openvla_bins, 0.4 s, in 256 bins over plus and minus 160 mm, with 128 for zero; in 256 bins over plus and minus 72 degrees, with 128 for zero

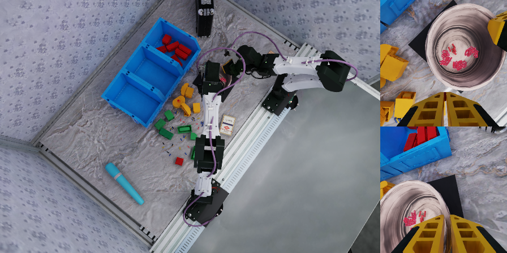R 162 -279 1305, -65 -12 75, 62 -65 44, 6. L 89 -168 1239, 6 -15 99, 96 -25 -10, 2. Camera 1290, 1 -20 -98

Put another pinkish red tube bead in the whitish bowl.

128 128 128 128 128 128 5 138 89 147 132 130 117 0
